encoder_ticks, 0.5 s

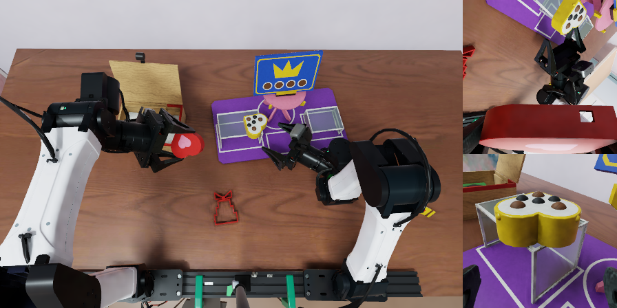R joints 5 126 32 84 -51 -9, 383 -91 83, 56 82 -12, 82 -57 2, 85. L joints 2 87 75 -67 50 -46, 298 137 239, 15 -76 -64, 63 -42 65, 68. Camera 67 36 793, 35 -1 -94, 0 -100 1
2105,3484,2408,3004,1471,1943,85,2070,3039,2898,1284,2616,1530,68

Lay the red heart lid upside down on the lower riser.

2086,3294,2365,2821,1344,1975,93,2019,3003,2849,1368,2586,1702,27
